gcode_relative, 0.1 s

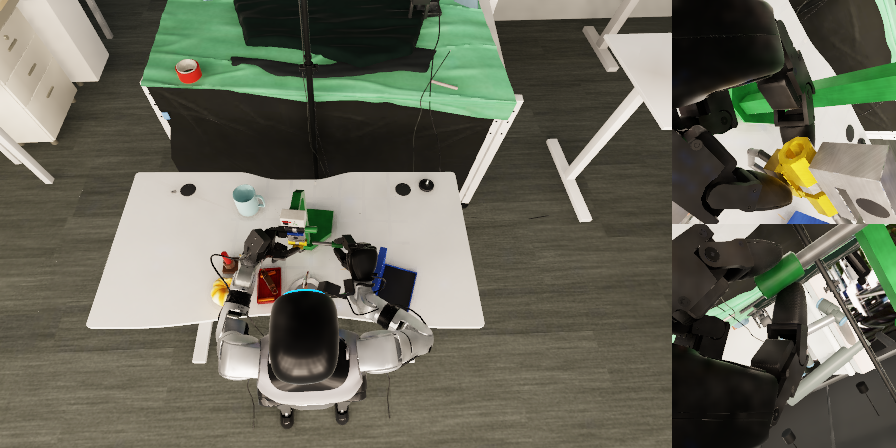R 328 -74 204, 79 47 -39, 47 -6 88, 16, tips 4 72 129, 2 95 124, -44 44 62. L 343 40 182, -12 -96 -24, -99 11 2, 17, tips 17 -69 128, 17 -90 131, -33 -36 59. Camera -162 -46 1157, 50 -2 -86, -5 -100 0

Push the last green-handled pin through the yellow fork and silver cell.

T1 G91 G1 X0.0 Y1.4 Z0.6 A0.5 B-0.1 C0.4 S0.0
T2 G91 G1 X1.3 Y1.0 Z-1.2 A0.4 B0.0 C-0.3 S0.0
